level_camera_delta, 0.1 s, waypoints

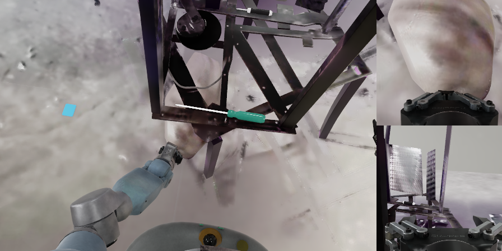R 428 642 238, -12 23 97, 99 -1 12, 104. L -49 1330 356, 17 83 52, 90 9 -43, 0. Camera 1384, 0 95 32, 100 0 0

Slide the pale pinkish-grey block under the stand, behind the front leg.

L526476535505498496500
